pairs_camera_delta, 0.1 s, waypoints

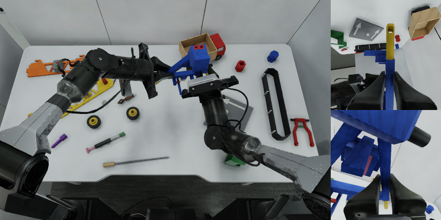R 110 -126 673, -11 -89 45, 94 -24 -25, 14. L 8 -108 673, 78 -3 63, -20 -96 20, 14. Camera 847, -2 -40 -92

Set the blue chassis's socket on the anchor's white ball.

R: position x=+2 y=+0 z=+0 rotation rx=-0.1 ry=+0.0 rz=+0.3 grip=-14 | L: position x=+0 y=+0 z=+0 rotation rx=-0.6 ry=+0.1 rz=+0.1 grip=+13
